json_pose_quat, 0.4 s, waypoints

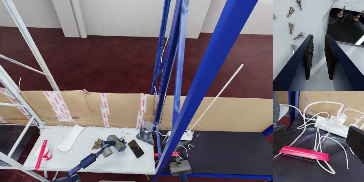R 388 -400 127, 93 -1 -37, 10 -96 27, 86. L 502 32 51, 40 -42 -81, -68 -73 4, 16. Camera -43 -56 1281, 70 -1 -71, 1 -100 2
{"right": {"position": [0.388, -0.400, 0.127], "rotation": [0.086, 0.820, 0.119, 0.553], "gripper": 0.086}, "left": {"position": [0.502, 0.032, 0.051], "rotation": [0.129, 0.888, -0.344, 0.278], "gripper": 0.016}}

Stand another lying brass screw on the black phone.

{"right": {"rotation": [0.087, 0.820, 0.119, 0.553]}, "left": {"position": [0.525, 0.055, 0.047], "rotation": [0.081, 0.915, -0.346, 0.191], "gripper": 0.015}}
